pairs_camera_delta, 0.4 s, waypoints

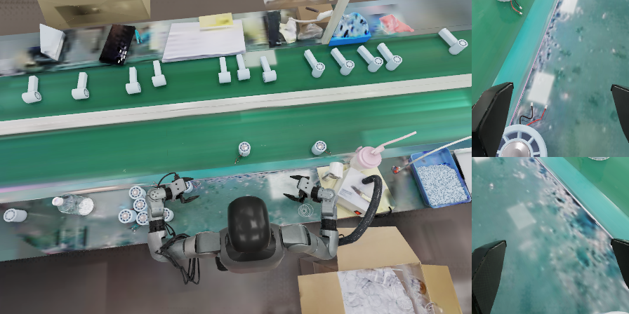R 232 126 1048, -79 -17 59, 41 -86 30, 77. L -175 131 1013, 80 -12 60, 35 89 -30, 72. Camera 1111, 0 -30 -95

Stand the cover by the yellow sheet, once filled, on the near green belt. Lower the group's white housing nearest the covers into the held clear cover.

R: position x=+42 y=+40 z=-13 rotation rx=+0.9 ry=-0.9 rz=-1.8 grip=+1 | L: position x=-32 y=+0 z=+9 rotation rx=-0.8 ry=-2.4 rz=+2.0 grip=+1
